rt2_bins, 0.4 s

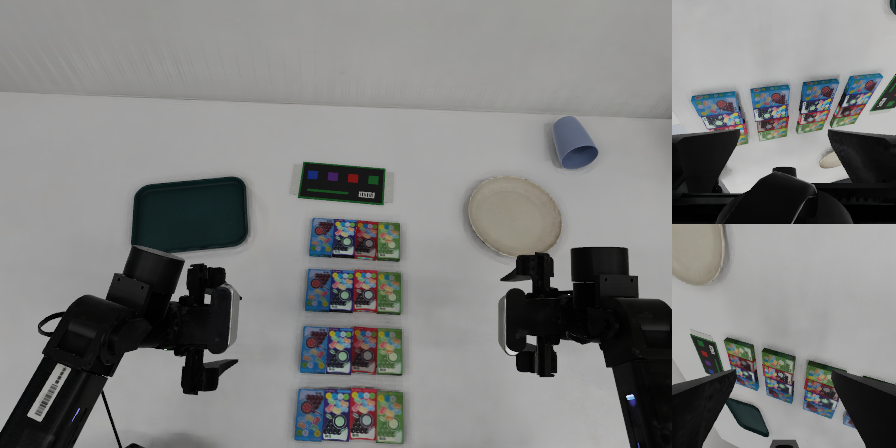R 266 -249 171, 35 32 -88, -93 0 -37, 88. L 212 170 186, 23 -49 -84, 97 4 24, 87. Camera 18 18 883, 48 1 -88, 4 -100 1

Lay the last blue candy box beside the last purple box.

0 128 128 128 128 128 128 0 149 156 157 144 116 131 0
